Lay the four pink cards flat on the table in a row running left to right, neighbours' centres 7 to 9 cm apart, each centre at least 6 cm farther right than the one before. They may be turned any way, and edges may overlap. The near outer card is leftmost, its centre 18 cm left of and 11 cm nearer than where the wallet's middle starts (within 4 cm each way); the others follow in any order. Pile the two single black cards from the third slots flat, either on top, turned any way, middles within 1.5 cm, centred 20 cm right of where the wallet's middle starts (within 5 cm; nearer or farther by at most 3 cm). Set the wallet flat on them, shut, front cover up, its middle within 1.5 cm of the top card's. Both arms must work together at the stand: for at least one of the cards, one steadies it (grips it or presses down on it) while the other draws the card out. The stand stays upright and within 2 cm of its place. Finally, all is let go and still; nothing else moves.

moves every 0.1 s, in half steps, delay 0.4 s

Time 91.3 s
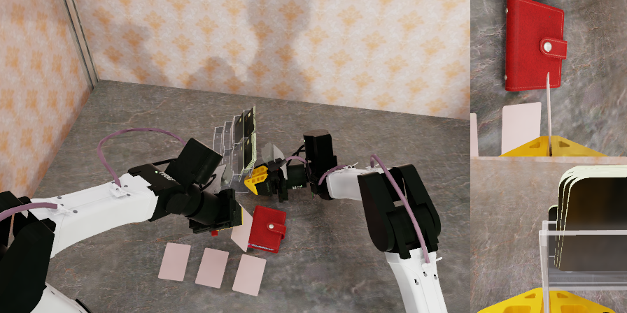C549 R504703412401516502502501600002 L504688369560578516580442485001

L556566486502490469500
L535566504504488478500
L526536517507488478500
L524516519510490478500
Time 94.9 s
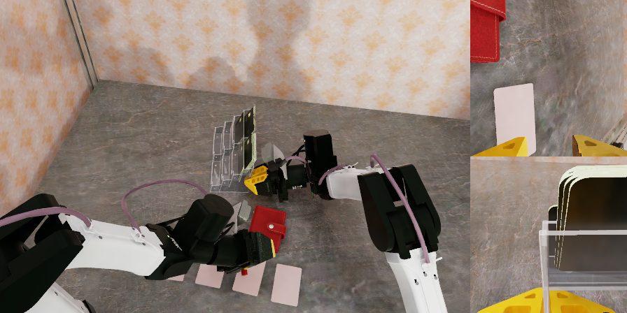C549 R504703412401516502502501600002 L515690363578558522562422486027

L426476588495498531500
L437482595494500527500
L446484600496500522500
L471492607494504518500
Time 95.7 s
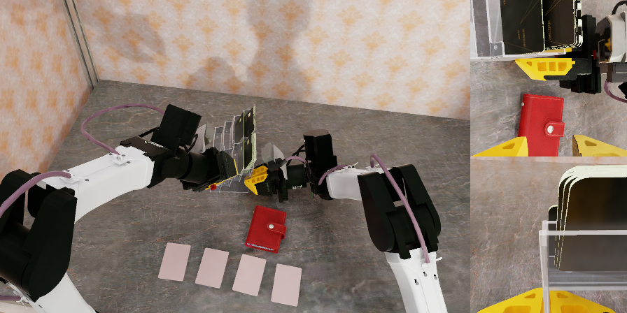C549 R504703412401516502502501600002 L494681403558574535580440496027

L500492619494506505500
L502500615493504504500
L504510605491504505500
L514530568488504505500
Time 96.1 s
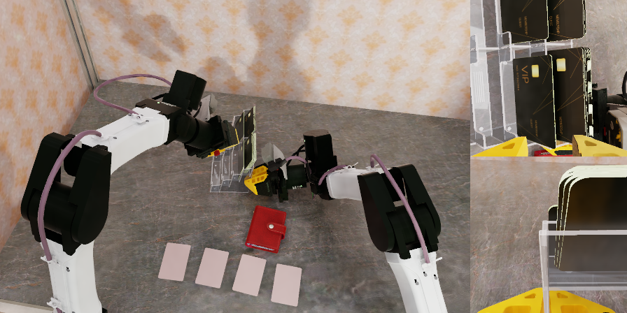C549 R504703412401516502502501600002 L496680426554576536582443496027

L520548533487504503500
L516552497485504505500
L512540490487504503500
L511522491493504501500
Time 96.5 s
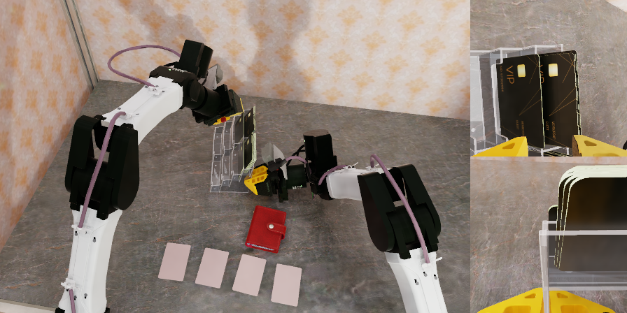C549 R504703412401516502502501600002 L499680448553575539583444495027

L511514491496504501500
L508510493
L506512495
L503510495
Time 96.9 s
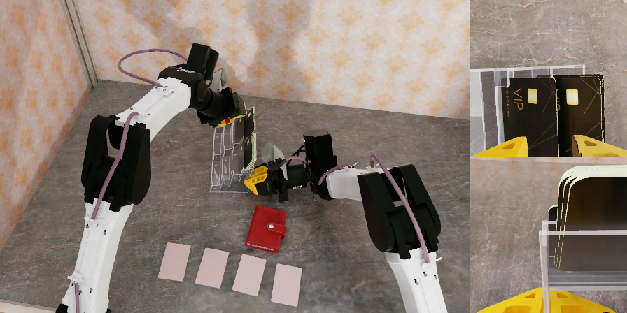C549 R504703412401516502502501600002 L501688449552578535584445497027

L502510496
L502512496
L502512496
L502510496
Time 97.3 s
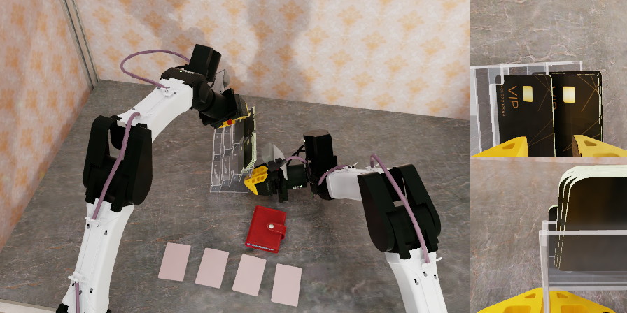C549 R504703412401516502502501600002 L501688448552578535584445497027

L502510496
L500504497
hold
L500496497
L500496497
L500496497
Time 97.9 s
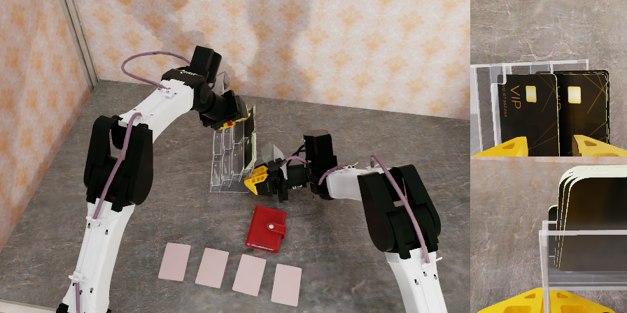C549 R504703412401516502502501600002 L501690448552579534584446497027

L500496497
L502496499
L502494499
L501494502
L503498500
L502498499
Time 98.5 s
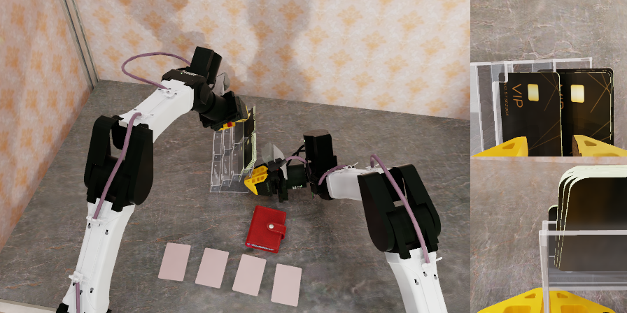C549 R504703412401516502502501600002 L501690448552579533584446497027

hold
hold
L502510499
L503516497498498501500
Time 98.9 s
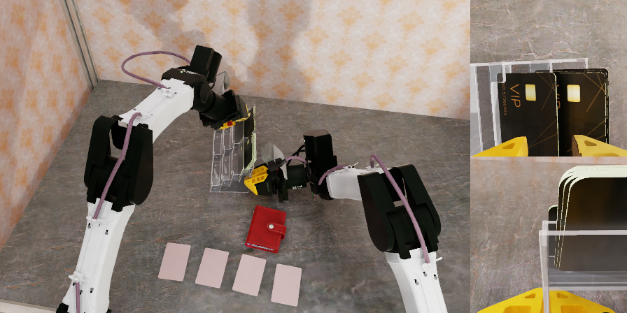C549 R504703412401516502502501600002 L501689448552579533584446497027

L503518497
L502522499
L500526500
L497532503
L497534503
L497530505
L498526507
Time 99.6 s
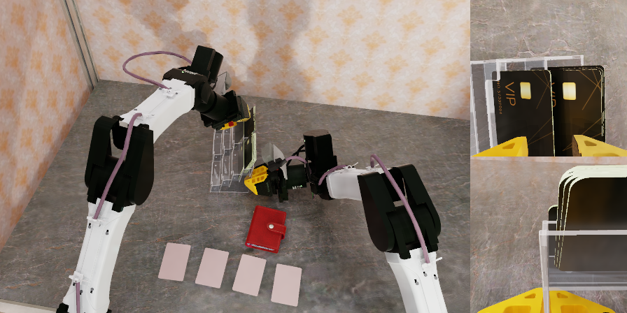C549 R504703412401516502502501600002 L502689448552579533584446497027

L499518508
L499516508
L499516508
L498514507
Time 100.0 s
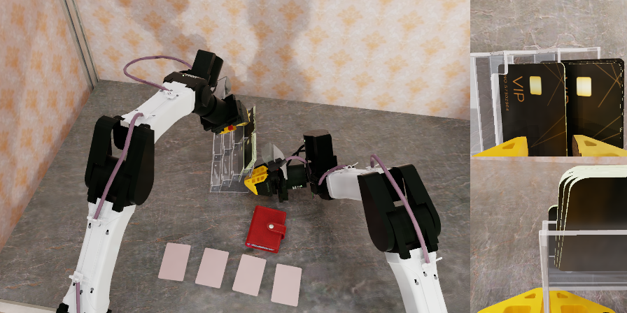C549 R504703412401516502502501600002 L502692447552580531584446498027

L498516507
L498512507
L498506507
L498502507
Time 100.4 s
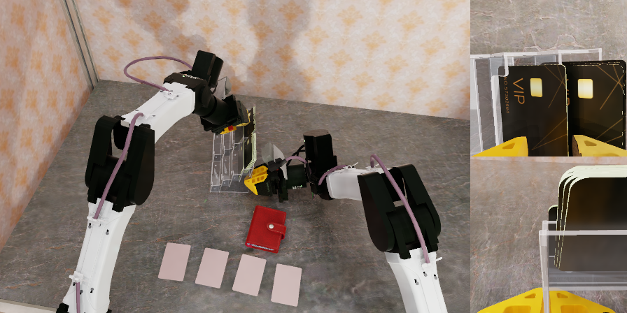C549 R504703412401516502502501600002 L502692447552579532584446497027

L497500503
hold
L497502500
hold
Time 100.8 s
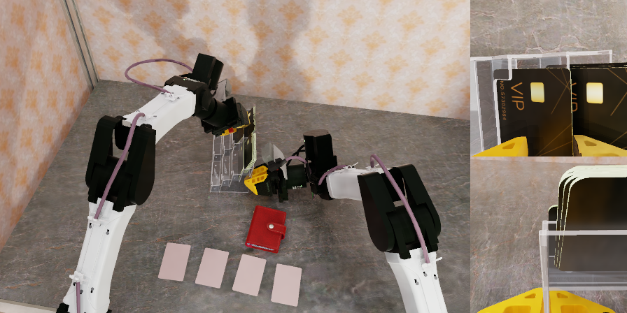C549 R504703412401516502502501600002 L502694448552579533584446497027

hold
hold
hold
hold
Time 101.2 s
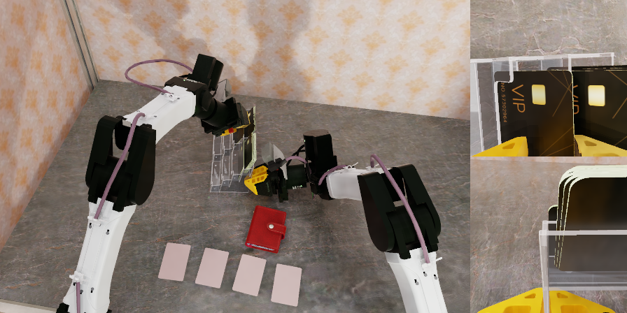C549 R504703412401516502502501600002 L502694448552579533584446497027

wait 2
L494500500
L493500501
L486498502
L482496500
L482494497
L477494498502498509495
L472492498506496519495
L470490497508494533492
L468488496512492548493
L465488496513490558492
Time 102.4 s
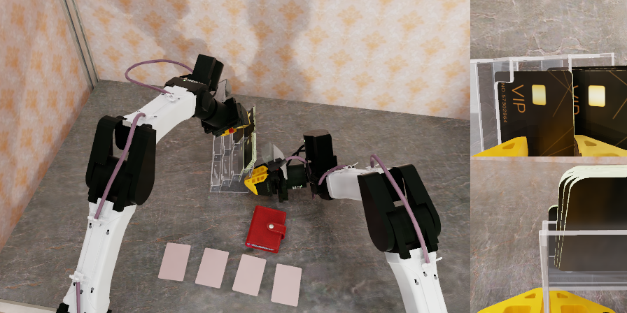C549 R504703412401516502502502600002 L502695448552579533584446497025

L462488496514488562493
L462492496507492547495
L466498495503496531500
L475502495499500520500
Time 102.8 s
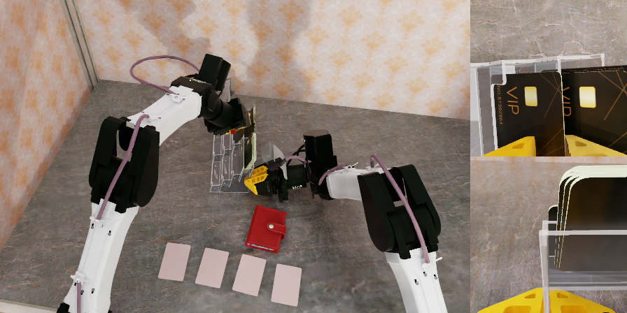C549 R504703412401516502502502600002 L503694448540583539590458496015

L483506493498502513500
L486504493496502511500
L486504493495502510500
L489504494495502507500
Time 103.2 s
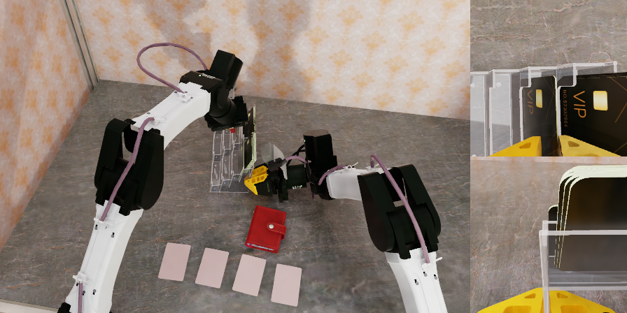C549 R504703412401516502502502600002 L499692449525586545596473499010

L496502495
hold
L503498500
L504496502
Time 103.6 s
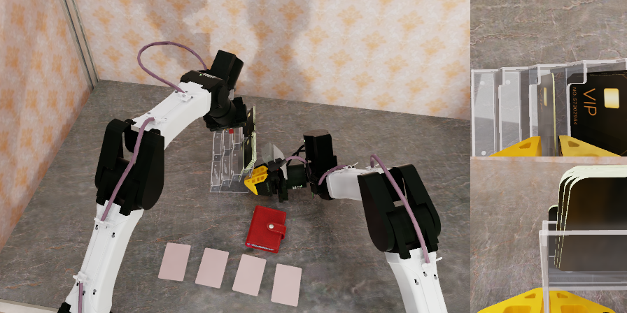C549 R504703412401516502502501600002 L498692448521588544597477499010

L504496502
L504496502
L504496502
L504496502
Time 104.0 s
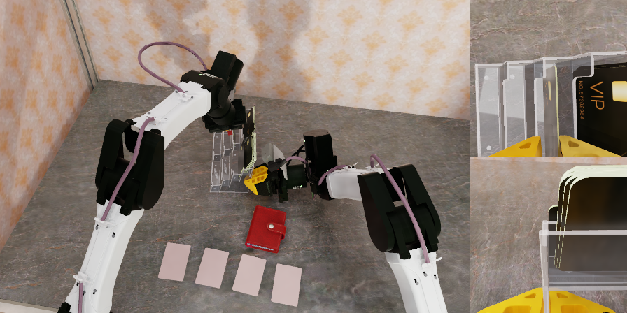C549 R504703412401516502502501600002 L497693447520588543598478498010

L504496502
L503496503
L503496503502500499495
L503496503502500499495
L503496503502500499495
L503496503
L503496503
L503496503
L503496503502500499506
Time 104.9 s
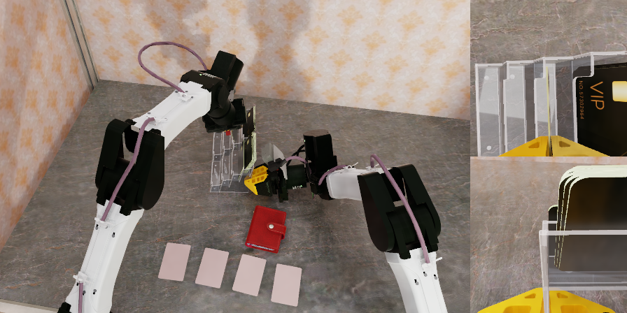C549 R504703412401516502502501600002 L497693447520588543598478498001

L500492503
L498490501
L497480500
L495472497
L489462494
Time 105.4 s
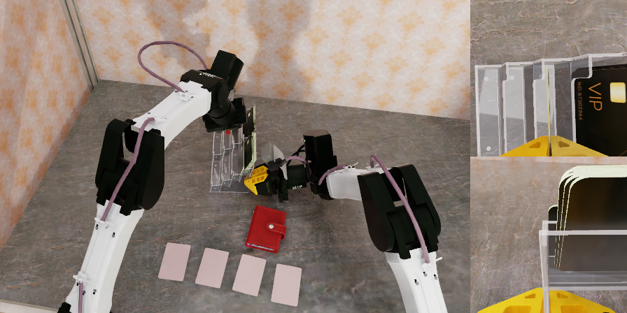C549 R504703412401516502502501600002 L497692448521588543598478498001

L485458489
L482458489
L478466487494500502500
L476488484491500505500
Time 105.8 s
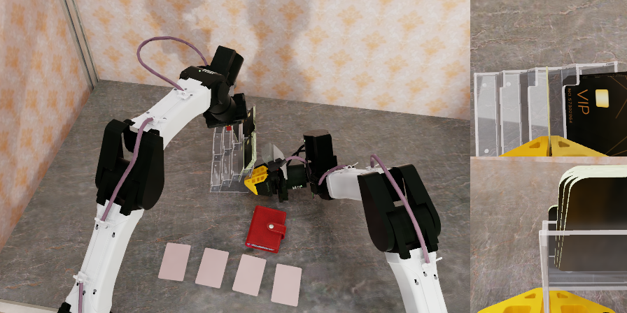C549 R504703412401516502502501600002 L498688449522587545597477498001

L477504483490500506500
L480508486490500506500
L484508488491500505500
L484508490493500504500
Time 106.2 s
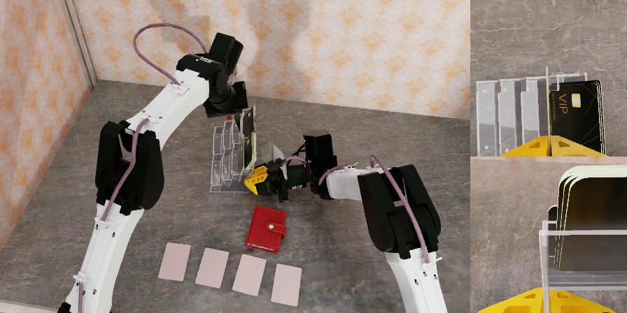C549 R504703412401516502502501600002 L498680449523585547597476497001

L484516490493500504500
L486516491493500504500
L489514491494500502500
L495512491494500502500
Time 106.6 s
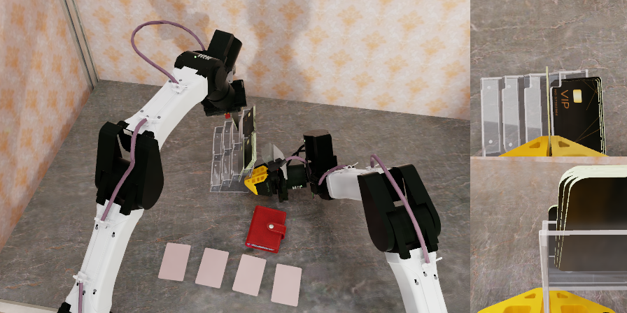C549 R504703412401516502502501600002 L498679449522586546597476497001

L499510493
L500502497
hold
hold
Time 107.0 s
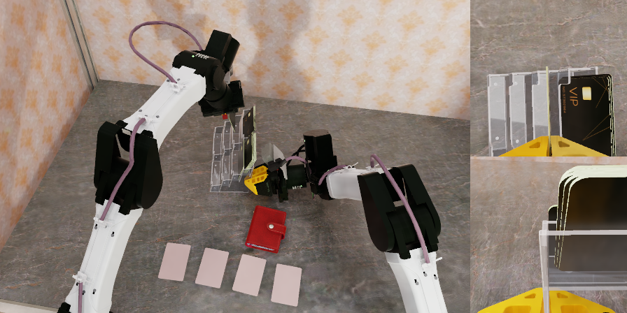C549 R504703412401516502502501600002 L496681448521587544597478498001

hold
R500500500500500500525 L494488487
R500500500500500500525 L485478473
R509500498498498501516 L473460439500502494500
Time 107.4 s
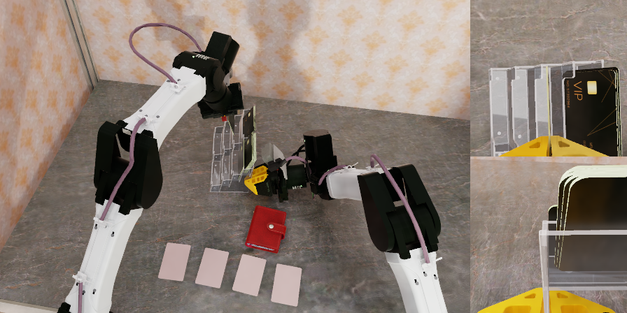C549 R504703412401516502502501600002 L495681447521588543598478498001

R516498497 L470416417509502486500
R534494494 L480386401519504473500
R553490494 L497380399527506464500
R581484493 L512408394524508458500
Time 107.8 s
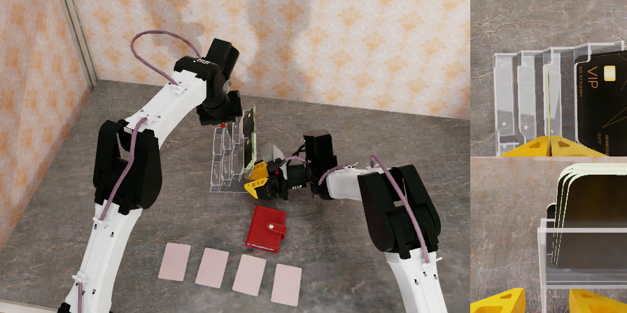C549 R504704413401516503503501600027 L493689441517592534598482500001

R597472493502494506500 L521440389519508455500
R612456485504502507500 L532456387515508453500
R615444477504508507500 L539456386513508451500
R606430469505520509500 L575454398515510450500
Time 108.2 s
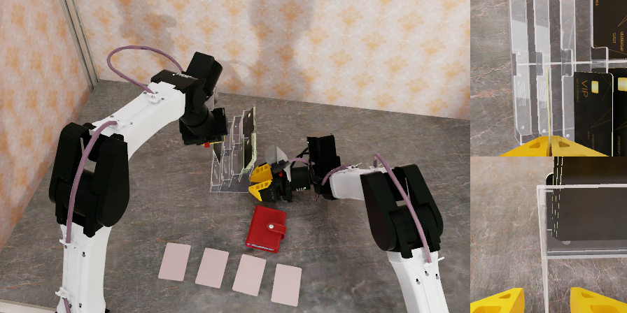C549 R510707413402519504505504600027 L486680420526591533596474497001

R595426473505530509500 L601456409515510450500
R582426479509538508500 L633466437515508453500
R577420497514542507500 L648476456511504458500
R579416508517548504500 L655476474510500460500
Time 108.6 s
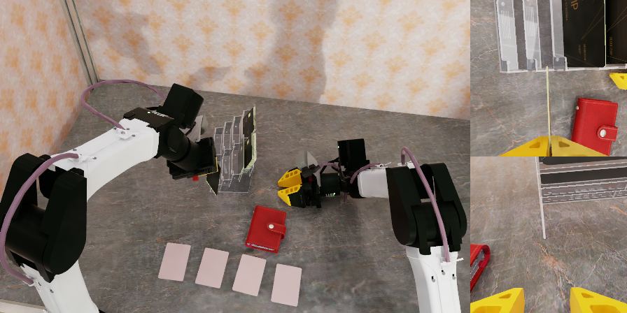C549 R529709410403521512514509599027 L487682398541586530591459495001

R584416512518550503500 L654484482510496462500
R586418510517552501500 L647498486507492465500
R587422509517552501500 L645496488507492468500
R589424508516552500500 L648490488508492467500
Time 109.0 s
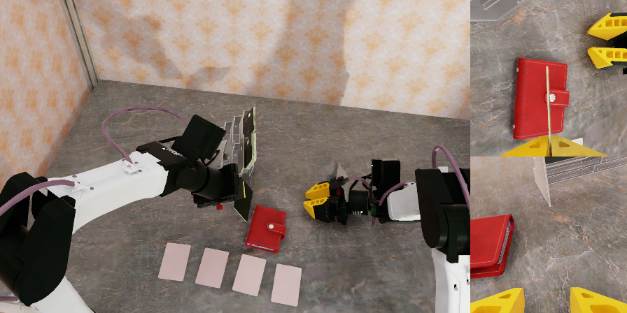C549 R542708402407522530534517593027 L507683385557578526582445486001

R590426506516554500500 L654480491508492464500
R592426505516554500500 L661466493510492460500
R592428502514554498500 L664460493511492458500
R594430501514554498500 L655476492511492458500
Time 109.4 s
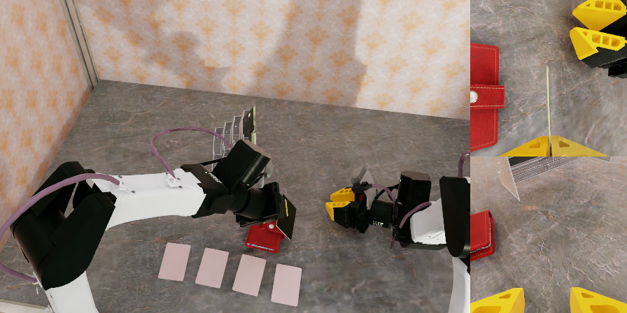C549 R555705400419524553557518580027 L528692377563575521578439486001

R595430500513554497500 L644496492508492461500
R597432498513554497500 L603514500508492467500
R598434497513554497500 L570518511509490471500
R597436495512554495500 L545500519509490474500
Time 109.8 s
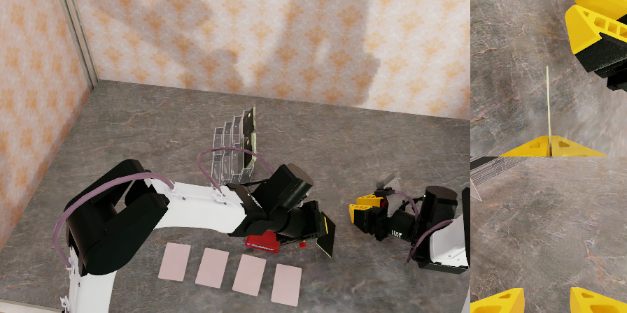C549 R569702396436528572577520561027 L549697372570569519571432485001

R597438493512554495500 L537488521510490475500
R598438491510556496500 L529486515510492478500
R600444487507556496500 L523492512508492482500
R599450486506554498500 L518492508507494486500
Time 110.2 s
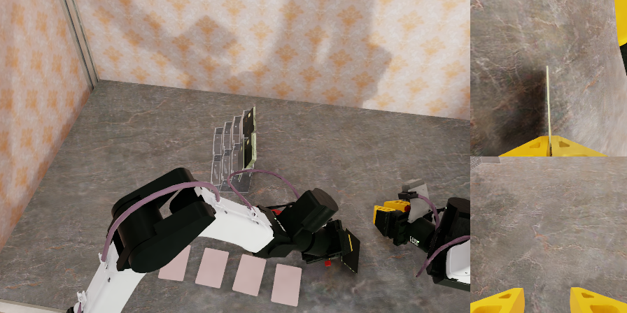C549 R582700393458532585591520538027 L559708370573565519568428485001

R595456484503554497500 L514492507505494488500
R578462486504544499500 L511492504504494489500
R563464487504536499500 L510490502503494492500
R542466493507524499500 L508490503503494492500
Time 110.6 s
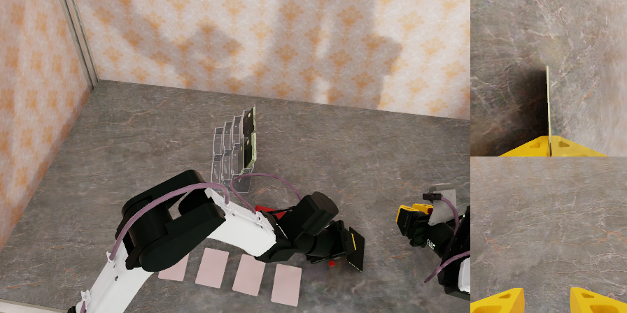C549 R596695390482533593598517513027 L562708371576561521564425484001

R526464499509516498500 L508490503503494492500
R515462502511508498500 L508490503503494492500
R511460504511506498500 L508490501503494492500
R510458505513504497500 L508490501502496493500
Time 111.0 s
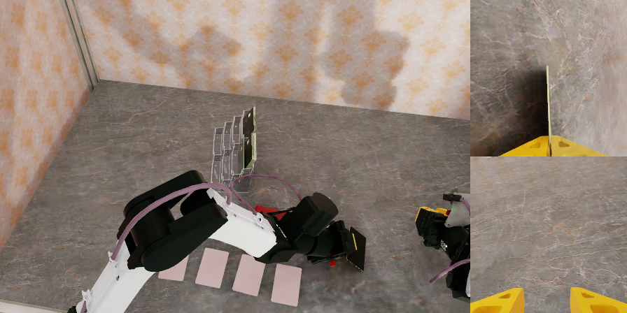C549 R605695388499537593598517494027 L562709372577560522564424484001

R510458505514504498500 L507490499
R508462506513502497500 L504494502
R507476505509502498500 L501496502
R504484505507502499500
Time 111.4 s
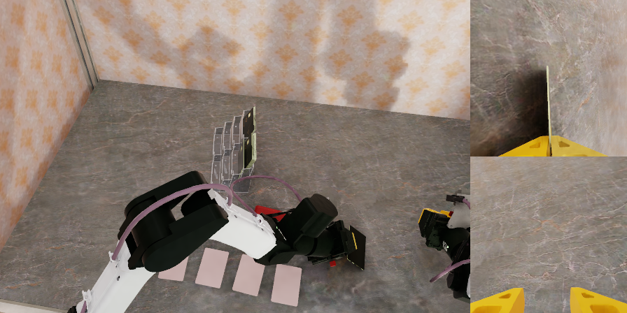C549 R606695388501537593598517492027 L562708372578558524562423485001

R501486504506500498500
R501488504
R500492503
R501494502
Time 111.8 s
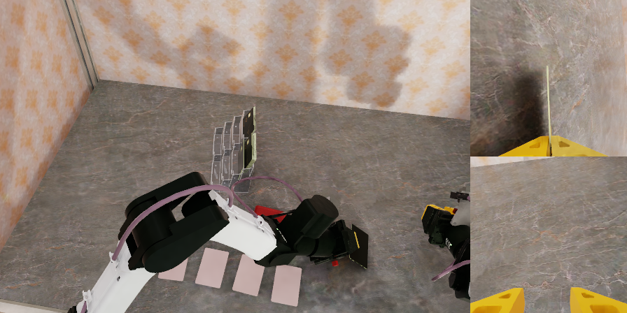C549 R607692388503535594598517491027 L563707372579557525561422485001

hold
hold
hold
hold
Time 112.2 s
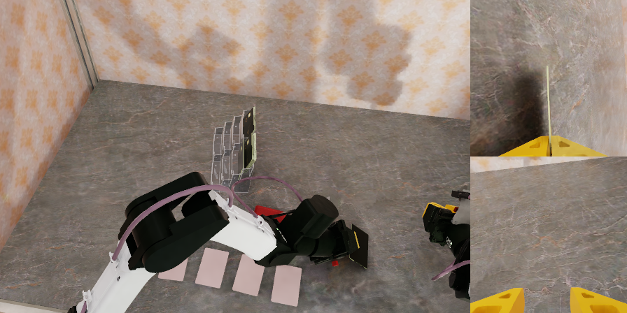C549 R607691388503532595598516491027 L563707372579557525561422485001

L499502498500500500514
L497502500500500500508
L491500502500500500506
L485498505
L475490508500500500505
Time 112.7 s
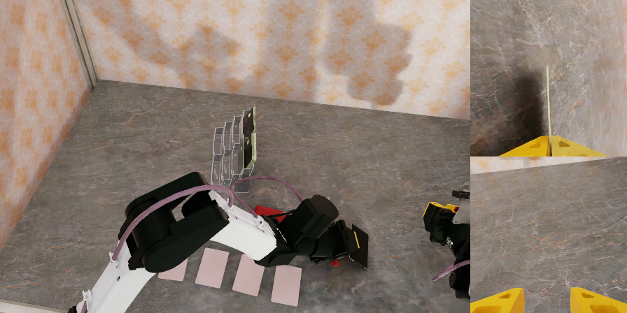C549 R608691388503532595598516491027 L563707372579557525561422485005

L469476511
L472434514503502495509
L473400518505502493507
L452370524505502496511
